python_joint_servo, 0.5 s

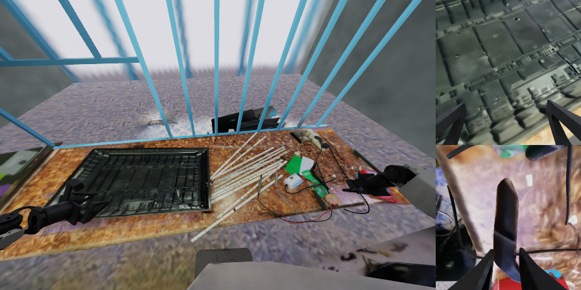R joints 41 -69 -28 96 23 -1 72, 380 -671 74, 8 -10 -99, 99 -6 9, 27. L joints 47 117 -87 -119 74 7 16, 338 545 167, 59 -26 -77, -40 -92 1, 87. Torso joints -67. Base. Head 0 49. Camera 160 61 695, 66 -2 -75, -3 -100 1
right.servo_j([0.717, -1.202, -0.487, 1.674, 0.409, -0.015, 1.252])
right.gripper.move(0.027)
left.servo_j([0.817, 2.046, -1.523, -2.081, 1.284, 0.121, 0.278])
left.gripper.move(0.087)
torso.move(-0.067)
base.move(0.000, 0.000, 0.000)
head.move(0.000, 0.853)

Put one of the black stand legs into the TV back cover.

right.servo_j([0.703, -1.193, -0.493, 1.679, 0.426, -0.015, 1.255])
right.gripper.move(0.000)
left.gripper.move(0.089)
